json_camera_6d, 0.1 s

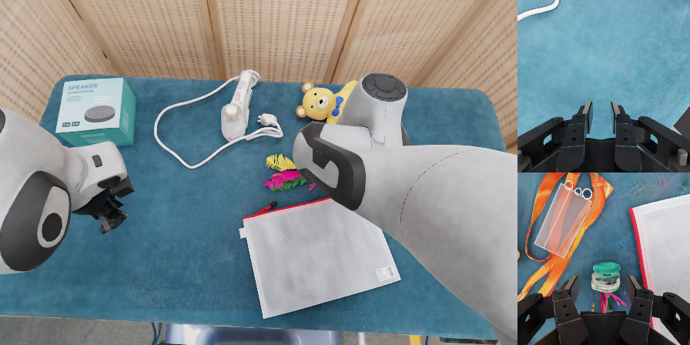R 199 -11 752, 1 38 92, 2 92 -38, 56. L -294 77 594, 0 37 93, 49 81 -32, 22. Camera 754, 0 -36 -93
{"right": {"position": [0.199, -0.011, 0.752], "rotation": [1.000, -0.024, 0.004, 0.023, 0.924, -0.381], "gripper": 0.056}, "left": {"position": [-0.294, 0.077, 0.594], "rotation": [0.874, -0.451, 0.179, 0.485, 0.814, -0.320], "gripper": 0.022}}

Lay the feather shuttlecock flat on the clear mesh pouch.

{"right": {"position": [0.194, 0.004, 0.780], "rotation": [1.000, -0.020, 0.008, 0.022, 0.930, -0.367], "gripper": 0.056}, "left": {"position": [-0.295, 0.077, 0.594], "rotation": [0.875, -0.449, 0.181, 0.484, 0.814, -0.320], "gripper": 0.022}}
